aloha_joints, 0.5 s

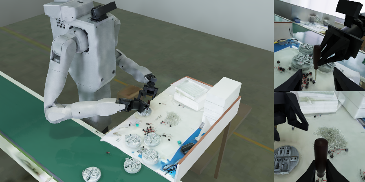R joints 5 -25 28 116 0 -28 41, 420 49 166, 31 84 -44, 94 -33 4, 15. L joints -25 26 -3 -113 30 6 50, 393 117 186, 46 -89 -1, -86 -45 24, 47. Camera 1230 -1276 1348, -46 68 -56, 83 56 0
[-0.437, 0.448, -0.059, -1.980, 0.521, 0.105, 0.870, 0.52, 0.080, -0.433, 0.497, 2.018, 0.000, -0.488, 0.720, 0.17]

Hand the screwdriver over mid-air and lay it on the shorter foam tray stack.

[-0.412, 0.458, -0.065, -1.968, 0.527, 0.097, 0.900, 0.53, 0.182, -0.341, 0.410, 2.005, -0.124, -0.480, 0.693, 0.00]
